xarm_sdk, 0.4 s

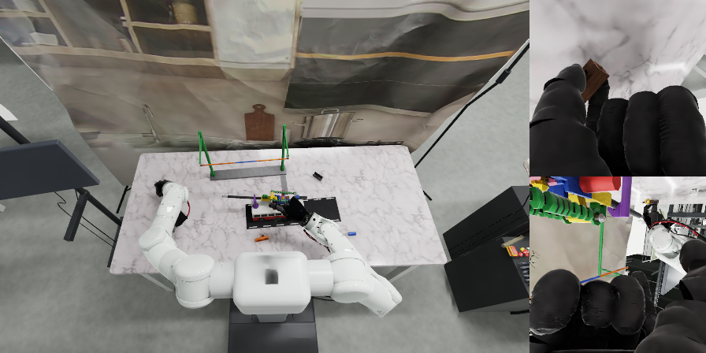R 351 -25 206, -1 86 -51, -73 -36 -58, 48, tips -11 -131 203, -15 -179 194, -12 -132 120, 20 -127 119, 24 -145 107. L 552 534 31, 9 -6 -99, 56 83 0, 13, tips -6 147 204, -3 161 189, -15 134 118, 3 130 110, 11 131 104. Camera -185 2 1382, 52 1 -85, -2 -100 -2
right.set_servo_cartesian([351.5, -24.8, 206.3, -131.4, 39.5, -28.3])
right.set_gripper_position(416)
right.move_thumb(-11.3, -131.3, 203.5)
right.move_index(-15.0, -178.9, 193.8)
right.move_middle(-11.7, -132.1, 120.2)
right.move_ring(20.0, -127.1, 119.3)
right.move_little(24.1, -144.6, 107.2)
left.set_servo_cartesian([551.8, 533.7, 31.2, -180.0, 6.0, 145.9])
left.set_gripper_position(114)
left.move_thumb(-6.5, 146.9, 204.3)
left.move_index(-2.8, 161.2, 189.3)
left.move_middle(-14.8, 134.4, 118.0)
left.move_ring(3.4, 130.2, 109.6)
left.move_little(11.1, 131.3, 104.3)

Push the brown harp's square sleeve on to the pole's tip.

right.set_servo_cartesian([351.4, -24.6, 206.6, -131.4, 39.5, -28.4])
right.set_gripper_position(431)
right.move_thumb(-10.5, -131.8, 203.2)
right.move_index(-14.6, -178.3, 193.6)
right.move_ring(20.0, -127.1, 119.4)
left.set_servo_cartesian([539.8, 561.4, 36.6, -181.2, 5.3, 149.0])
left.set_gripper_position(0)
left.move_index(-2.9, 161.3, 189.3)
left.move_ring(3.3, 130.2, 109.5)
